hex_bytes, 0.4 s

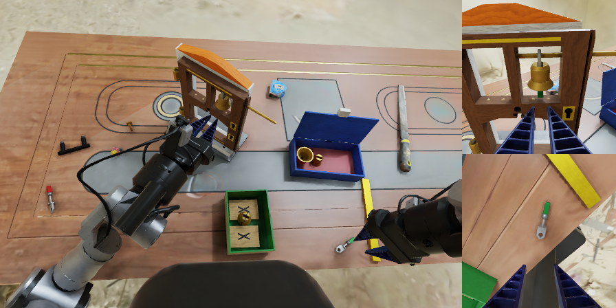R 377 611 65, -13 99 0, 65 9 -75, 35. L 1 516 339, 53 3 85, 85 1 -53, 18. Camera 723, 8 90 43, 100 -9 0

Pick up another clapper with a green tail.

80D80598079E79D985A6A800800800800800800D55
